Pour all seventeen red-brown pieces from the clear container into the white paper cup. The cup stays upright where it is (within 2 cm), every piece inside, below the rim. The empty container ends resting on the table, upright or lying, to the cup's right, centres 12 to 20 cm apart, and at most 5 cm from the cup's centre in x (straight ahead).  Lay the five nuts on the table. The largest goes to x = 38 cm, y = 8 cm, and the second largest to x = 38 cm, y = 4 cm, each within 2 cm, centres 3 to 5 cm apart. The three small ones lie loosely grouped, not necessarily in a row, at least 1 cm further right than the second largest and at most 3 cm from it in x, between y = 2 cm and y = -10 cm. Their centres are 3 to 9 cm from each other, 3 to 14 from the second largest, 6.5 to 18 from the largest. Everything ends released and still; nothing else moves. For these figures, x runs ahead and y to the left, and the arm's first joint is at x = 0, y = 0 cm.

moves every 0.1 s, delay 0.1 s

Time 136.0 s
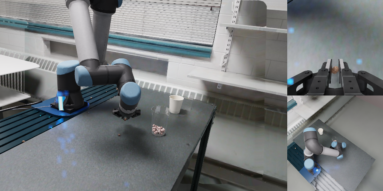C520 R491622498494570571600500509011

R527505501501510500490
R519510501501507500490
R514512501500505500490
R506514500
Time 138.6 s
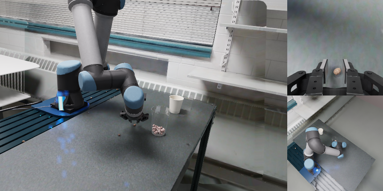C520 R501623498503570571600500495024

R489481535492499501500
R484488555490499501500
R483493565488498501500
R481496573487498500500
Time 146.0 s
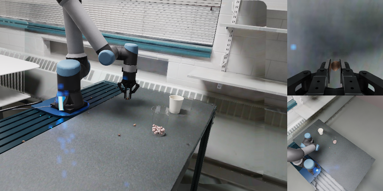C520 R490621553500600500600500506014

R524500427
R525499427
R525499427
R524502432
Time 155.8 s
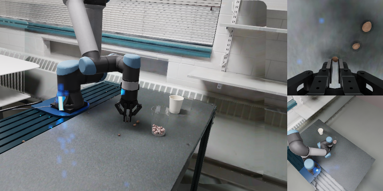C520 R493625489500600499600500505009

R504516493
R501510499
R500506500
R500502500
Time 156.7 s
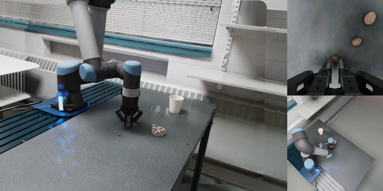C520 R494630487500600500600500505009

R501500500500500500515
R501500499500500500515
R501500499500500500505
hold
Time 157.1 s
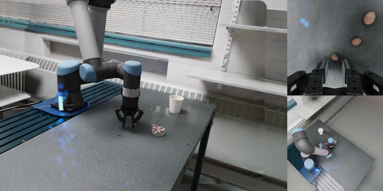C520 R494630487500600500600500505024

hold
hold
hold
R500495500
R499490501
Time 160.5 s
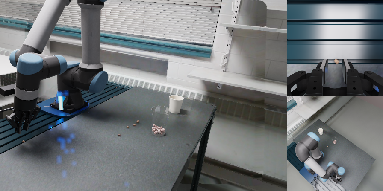C520 R392620446474595514545500589024

R498523503504500508500
R498524503503500507500
R498521503503500505500
R499515503
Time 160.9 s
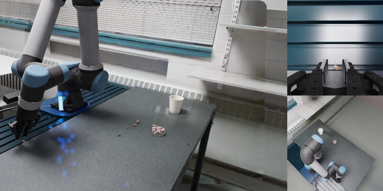C520 R391628447466592517545500589024

R499511502
R500506501
R500504501
R500502501
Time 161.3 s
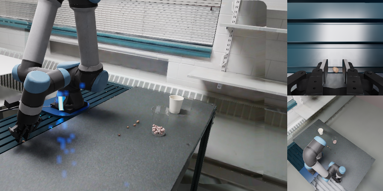C520 R390630447465592518545500589024

hold
hold
hold
R500500501500500500476
R500500500500500500476
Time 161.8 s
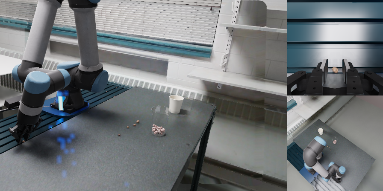C520 R390631447465592518545500589023

R500500500500500500478
R500500500500500500491
R500500500500500500490
R500500500500500500490
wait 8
R501495499
R502491499
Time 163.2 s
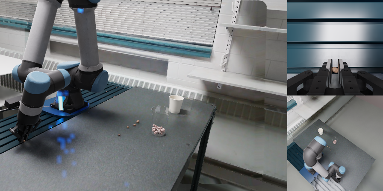C520 R391631447465592518545499589010

R507483499499500499490
R512478500
R528477505498500498490
R540481509498500497490
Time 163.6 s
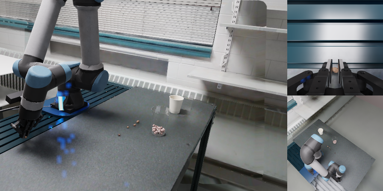C520 R395624448466592518545499589010

R556489516497500494490
R564495520496500493490
R570499524496500492490
R571500524496500493490
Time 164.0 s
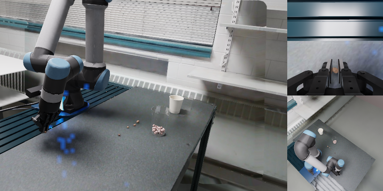C520 R413621453472595514545500589010

R571500524497500493490
R571500525496500493490
R570500525496500492490
R570500525496500492490
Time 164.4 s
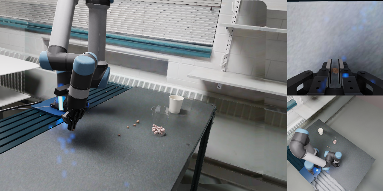C520 R439621461481598509545500589010

R571500525497500492490
R571500525497500493490
R571500525497500493490
R571500524496500493490
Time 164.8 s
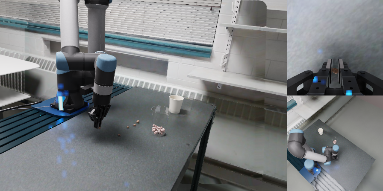C520 R465621470490599505545500589010

R564504522497500493490
R558507519497500494490
R541514514498500496490
R529517510498500497490
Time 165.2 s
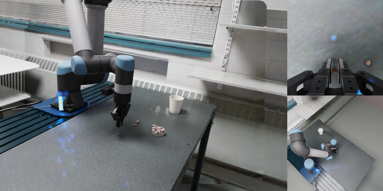C520 R489623478498600500545500589010

R513519505
R506516503
R501511502
R500506502
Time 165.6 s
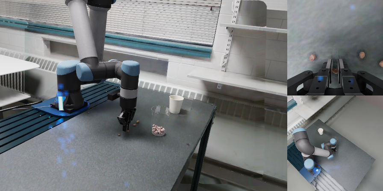C520 R492629479500600499545501589010

R500503502
R500502502
R500501502
R500501502
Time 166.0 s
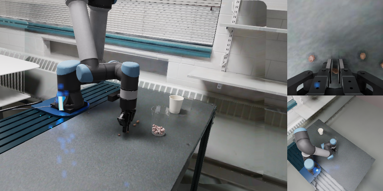C520 R492630479500600500545501589010

R500501502
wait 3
R500500501501500500514
R500500501501500500514
R501500500500500500514
R501500499500500500505
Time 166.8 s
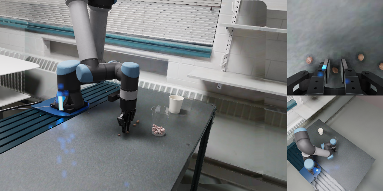C520 R492630480500600500545500589024

hold
hold
hold
hold
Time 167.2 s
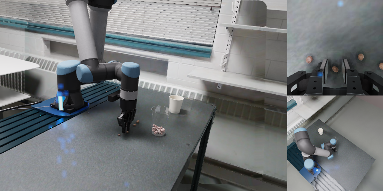C520 R492630480500600501545500589024

R500495499
R500490499
R501479497500502501500
R502473494501503503500
R506468486505509510514
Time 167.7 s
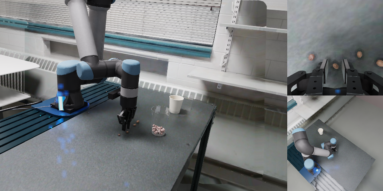C520 R492625479499600501546500589024

R509469479509514515514
R516474472514521521527
R519480470518524523515
R523486472522527523526
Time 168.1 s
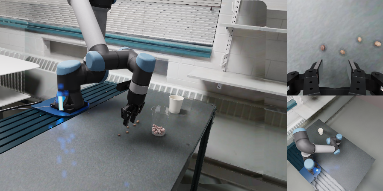C520 R496615471480597516563499578045

R525487475523527522513
R528490480526527520521
R531491484527527518509
R534494490529528515515
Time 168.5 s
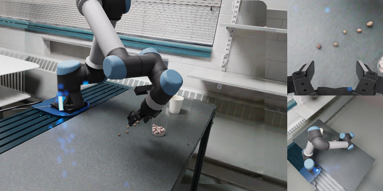C520 R506610463468578553585500552069

R537495493530528513507
R539497498532527509509
R540499501531526507500
R536504508527522504500
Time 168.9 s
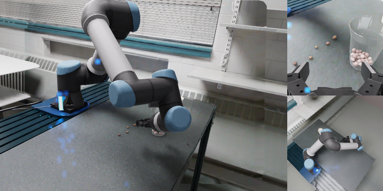C520 R519608461483546587598499520082

R531508513522519503500
R519512517514512501500
R512513518508507500500
R504512515503502500500
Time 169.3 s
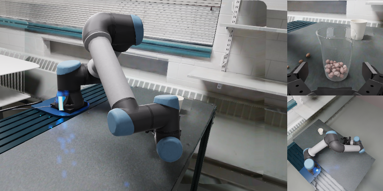C520 R530611466502522598600500498083

R502509512
R500505506
R500502504
hold
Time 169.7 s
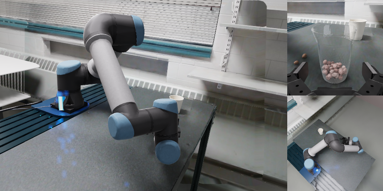C520 R530614469503521598600500497083

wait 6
R499502505
R499505510
R499509521
R500511528
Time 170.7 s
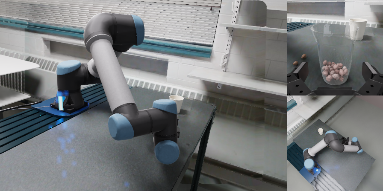C520 R530615472503520598600500497083

R500511533
R501510533
R501507528
R501505523
